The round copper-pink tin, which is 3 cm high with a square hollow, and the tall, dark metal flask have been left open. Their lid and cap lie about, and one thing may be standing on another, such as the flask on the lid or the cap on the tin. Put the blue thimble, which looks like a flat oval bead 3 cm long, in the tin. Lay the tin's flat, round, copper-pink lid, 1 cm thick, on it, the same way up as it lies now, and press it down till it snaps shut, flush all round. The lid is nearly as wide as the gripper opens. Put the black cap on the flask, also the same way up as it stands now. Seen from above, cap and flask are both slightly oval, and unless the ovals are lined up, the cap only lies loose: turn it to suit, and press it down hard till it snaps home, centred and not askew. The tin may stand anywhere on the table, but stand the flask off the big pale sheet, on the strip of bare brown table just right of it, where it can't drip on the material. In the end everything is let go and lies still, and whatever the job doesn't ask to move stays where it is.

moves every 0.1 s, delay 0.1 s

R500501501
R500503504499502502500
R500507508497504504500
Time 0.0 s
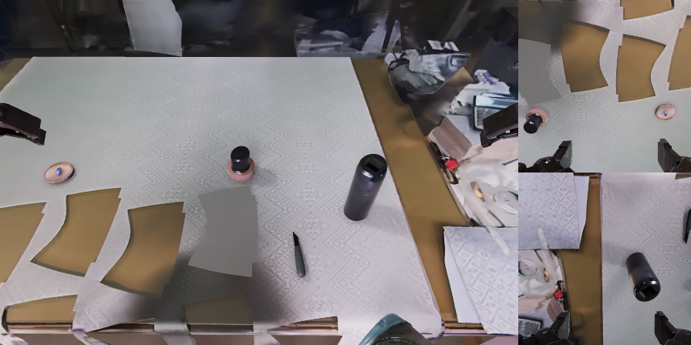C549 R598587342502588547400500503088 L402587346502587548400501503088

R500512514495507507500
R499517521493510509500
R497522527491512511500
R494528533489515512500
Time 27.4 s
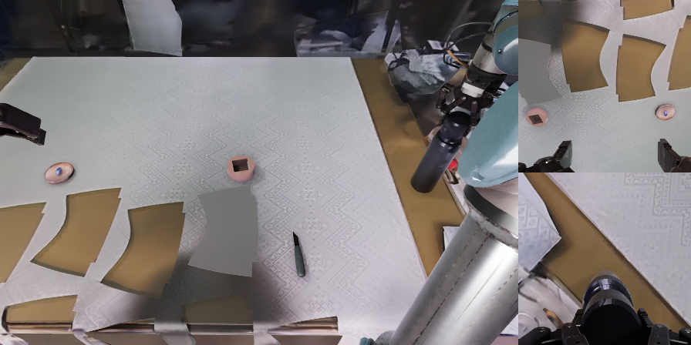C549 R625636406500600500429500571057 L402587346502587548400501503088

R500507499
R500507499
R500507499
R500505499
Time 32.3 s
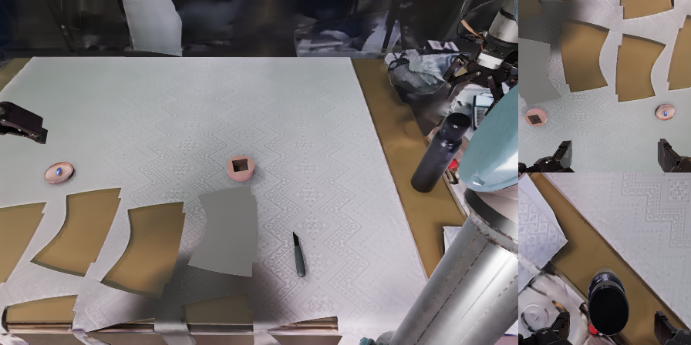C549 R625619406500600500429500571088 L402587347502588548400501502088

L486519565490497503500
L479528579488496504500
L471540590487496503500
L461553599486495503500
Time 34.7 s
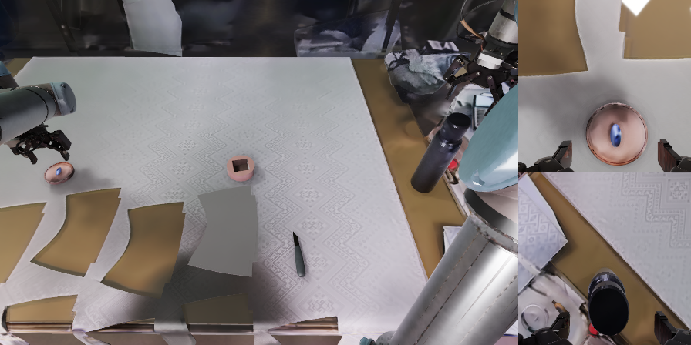C549 R625619406500600500429500571088 L340677418500600501401500486088

L498503500
L498502500
hold
hold
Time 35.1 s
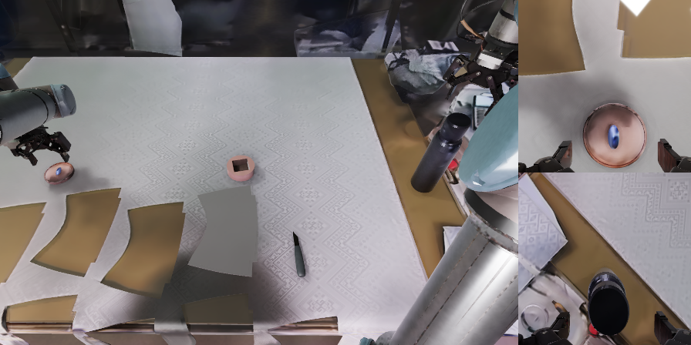C549 R625619406500600500429500571088 L339678417500600500401500486088

hold
hold
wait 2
L501505500500500500460
L502511499500500500460
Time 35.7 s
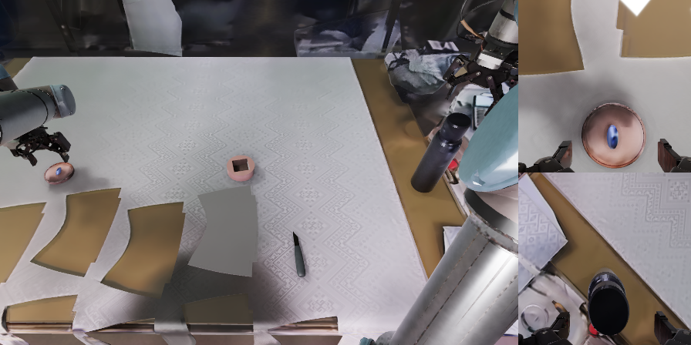C549 R625619406500600500429500571088 L339679418500600500401500486088

L502516499500500500460
L502520498
L502520498499500500471
L502517499499500500487
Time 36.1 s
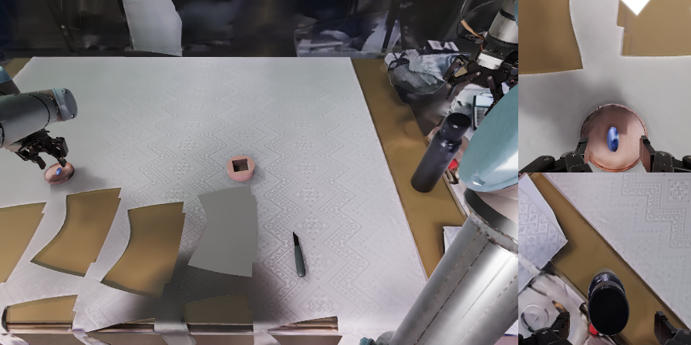C549 R625619406500600500429500571088 L339682417500600501401500486052

L502515499499500500495
L502512499500500500495
L501510499
L501507499500500500460
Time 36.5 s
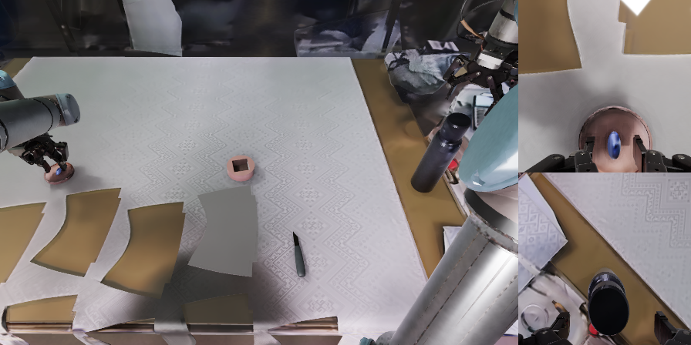C549 R625619406500600500429500571088 L339685417500600500401500486042

L501506500500500500460
L501504500500500500460
L501503500
L501502499500500500474
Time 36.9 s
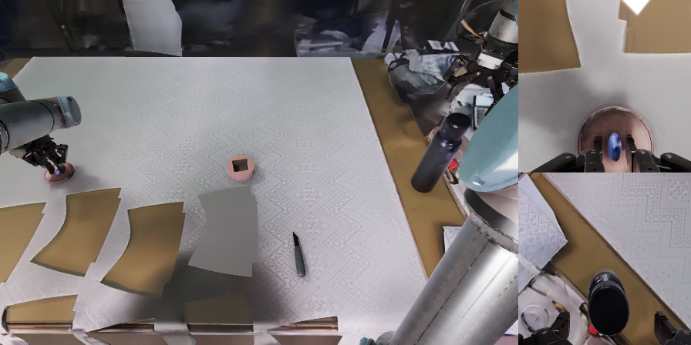C549 R625619406500600500429500571088 L339686417500600501401500486020

L501502499499500500486
L501499499499500500486
L501497499499500500486
L501491499
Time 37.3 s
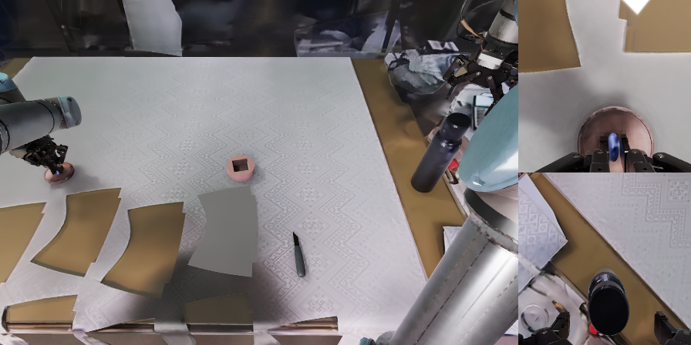C549 R625619406500600500429500571088 L339686417500600501401500486015

L501485500
L501480500
L500474501
L500473501
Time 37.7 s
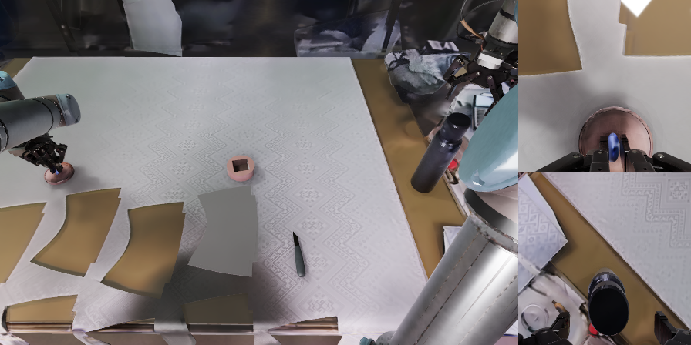C549 R625619406500600500429500571088 L340685417500600499401500486014

L500475501
L500480501
L500486501
L500491501
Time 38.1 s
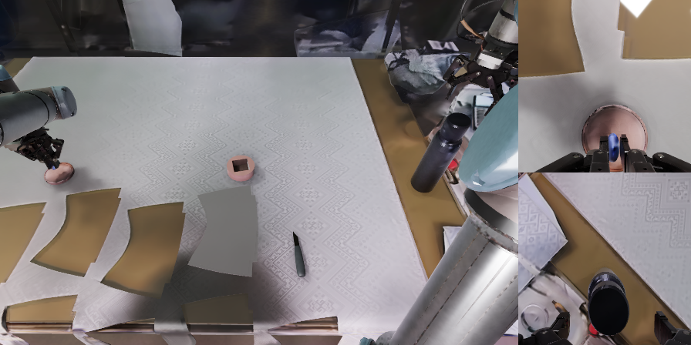C549 R625619406500600500429500571088 L340680417500600499401500486014

L500494501
L500496501
L500497501
hold
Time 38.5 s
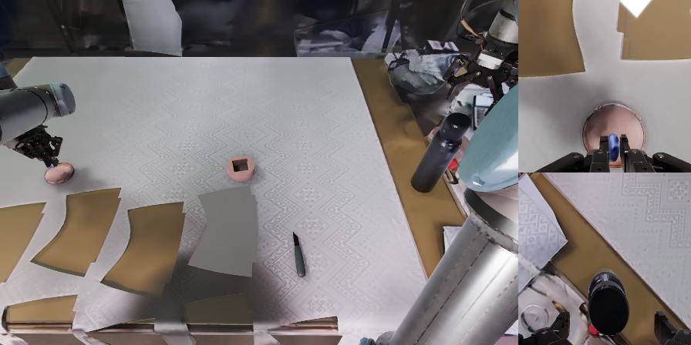C549 R625619406500600500429500571088 L339678417500600500401500486014

hold
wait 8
L510501503
L536501513
L576501527500499500490
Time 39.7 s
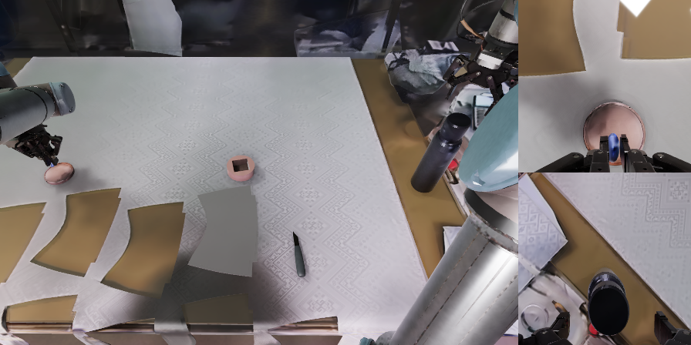C549 R625619406500600500429500571088 L340677418500600500401500486014

L624500539
L611500534
L647499535500498500490
L613499524
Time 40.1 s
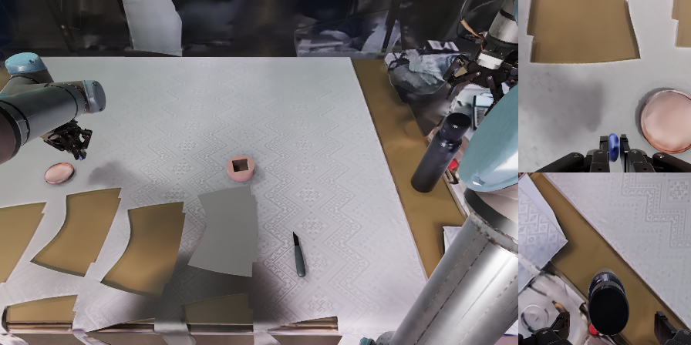C549 R625619406500600500429500571088 L362678426500600500401500485014

L651498522
L618498514
L658497508500498500490
L623497503
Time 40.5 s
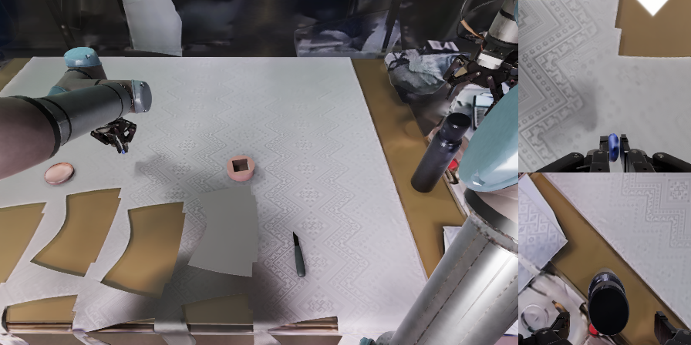C549 R625619406500600500429500571088 L394678432500600500401500484014

L659497494
L623497492
L652497480500498500490
L616497482
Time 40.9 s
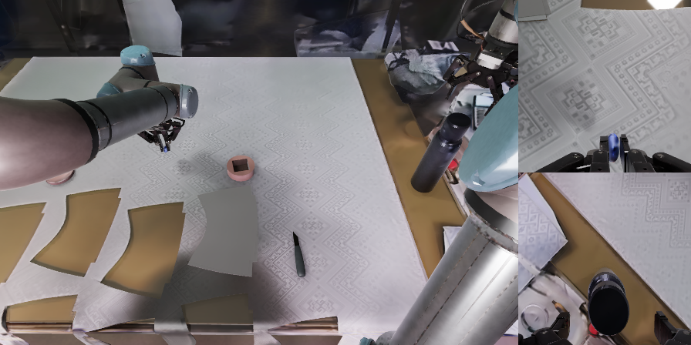C549 R625619406500600500429500571088 L427678433500600500402500483014

L637497470
L603497475
L615497466500498500490
L610497462
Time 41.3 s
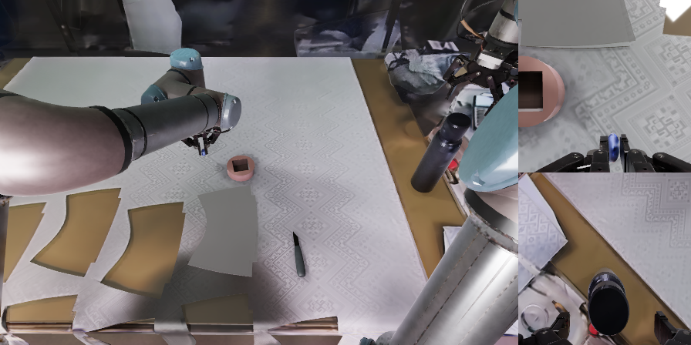C549 R625619406500600500429500571088 L458677428500600500402500481014

L595497465
L569497473
L543498482
L523498490
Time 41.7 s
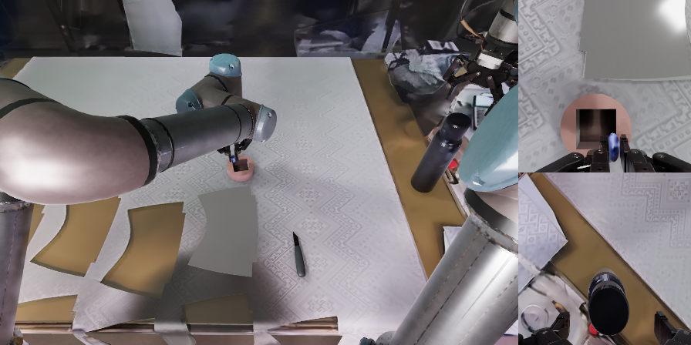C549 R625619406500600500429500571088 L480677421500600500402500480014

L511498495
L505498497
L502498498
L501498499
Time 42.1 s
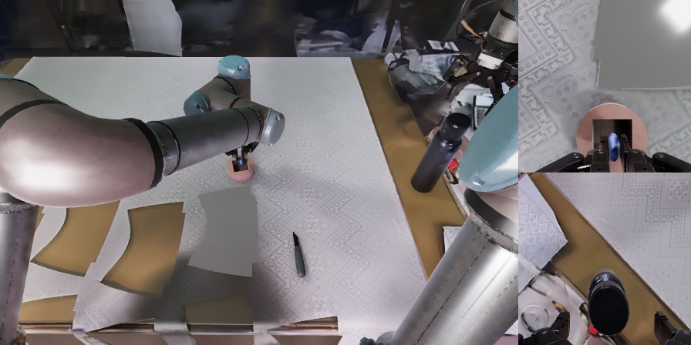C549 R625619406500600500429500571088 L485677419500600500402500480014

hold
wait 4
L500506500500501500490
L500512500500502500490
L500513500
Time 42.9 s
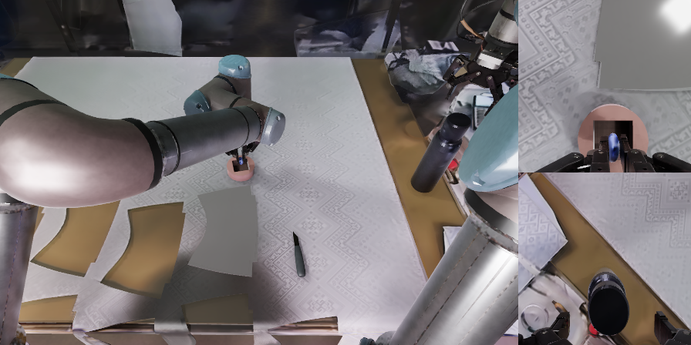C549 R625619406500600500429500571088 L485677419500600500402500480014

L500517500
L500519500
L500516500
L500514500
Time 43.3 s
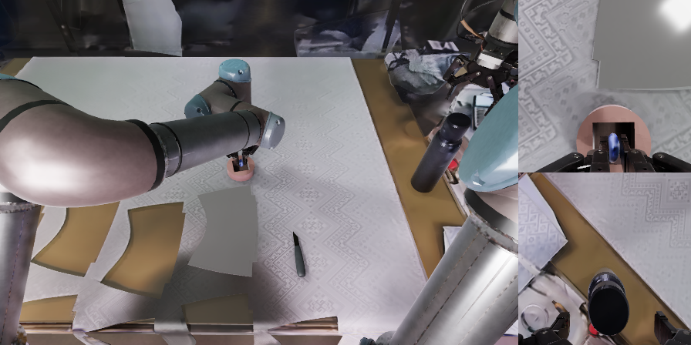C549 R625619406500600500429500571088 L485680419500600500402500481014

L500513500
L500511500
L500509500
L500508500500500500514
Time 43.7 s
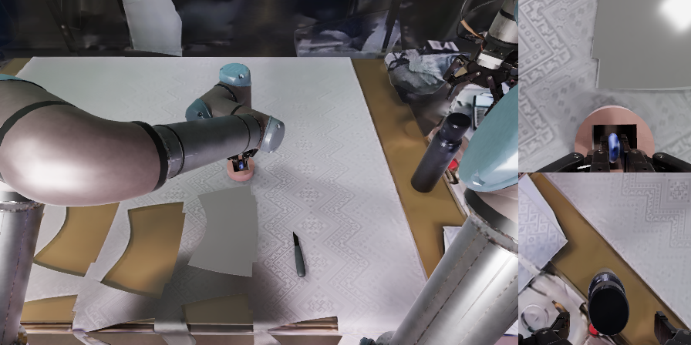C549 R625619406500600500429500571088 L485682419500600500402500481014

L500507500500500500507
L500506500500500500507
L500505500500500500507
L500504500
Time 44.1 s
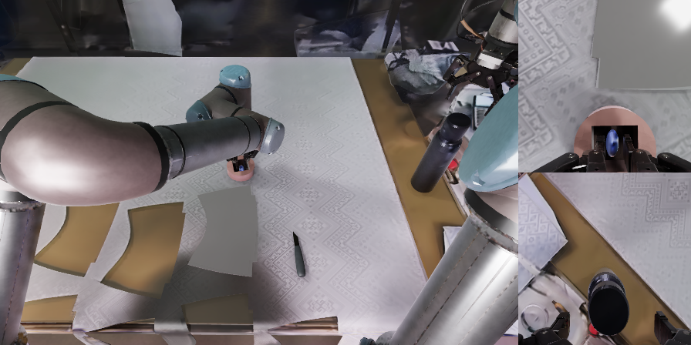C549 R625619406500600500429500571088 L485683419500600500402500481021

L500503500
L500500499
L500496499
L500490500
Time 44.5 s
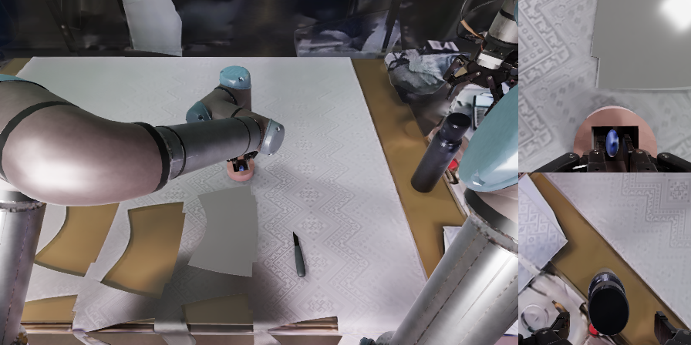C549 R625619406500600500429500571088 L485684419500600500402500481021

L500484500
L500478500500500500540
L501474501501500500540
L500472501501500500540
L501477501501500500540
